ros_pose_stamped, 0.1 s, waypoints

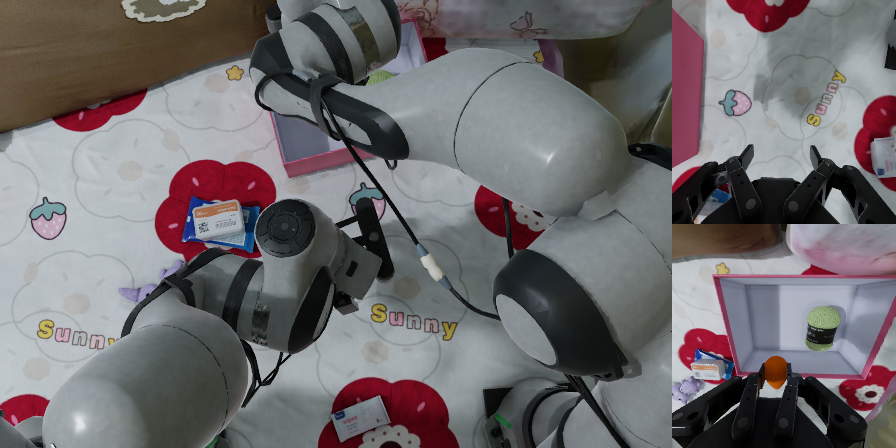R 521 9 157, -15 -5 -99, 18 -98 2, 36. L 270 3 83, 0 -20 -98, -98 -20 4, 89. Camera 113 26 1111, 22 -2 -97, -7 -100 0
right_pose: {position: {x: 0.5207, y: 0.0086, z: 0.1569}, orientation: {x: 0.993, y: 0.087, z: -0.078, w: 0.019}}
right_gripper: {position: 0.0356}
left_pose: {position: {x: 0.2700, y: 0.0029, z: 0.0827}, orientation: {x: 0.773, y: -0.626, z: 0.063, w: 0.079}}
left_gripper: {position: 0.0889}

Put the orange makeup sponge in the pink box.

right_pose: {position: {x: 0.5215, y: 0.0057, z: 0.1603}, orientation: {x: 0.993, y: 0.086, z: -0.077, w: 0.021}}
right_gripper: {position: 0.0015}
left_pose: {position: {x: 0.2239, y: -0.0098, z: 0.0875}, orientation: {x: 0.773, y: -0.626, z: 0.070, w: 0.070}}
left_gripper: {position: 0.0892}
